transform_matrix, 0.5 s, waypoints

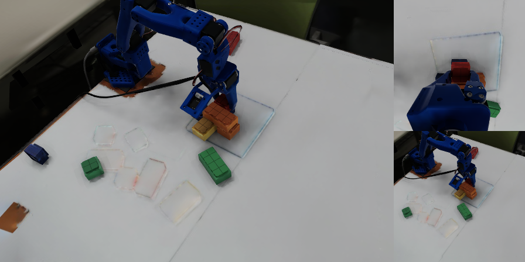R 241 25 39, 3 2 -100, 100 -6 3, 30. Camera 515 -321 536, -44 41 -80, 78 62 -11
matrix: 0.056 0.998 0.028 0.241 0.998 -0.057 0.017 0.025 0.019 0.027 -0.999 0.039; gripper: 0.030

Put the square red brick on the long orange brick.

matrix: 0.056 0.998 0.006 0.238 0.998 -0.056 0.015 0.025 0.015 0.005 -1.000 0.036; gripper: 0.000
